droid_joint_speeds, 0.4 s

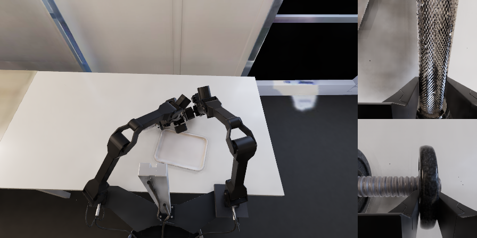R joints 17 113 76 -20 2 -7, 463 -169 90, 52 12 -85, 37 -92 10, 11. L joints -43 135 110 -39 -12 -150, 432 -52 57, 45 -14 -88, 85 37 38, 21. Camera -125 -49 985, 50 -1 -86, 2 -100 2

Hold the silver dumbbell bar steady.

[0.02, 0.00, 0.00, 0.01, 0.02, 0.01, 1.00, 0.00, 0.00, 0.00, 0.00, 0.00, 0.00, 0.98]
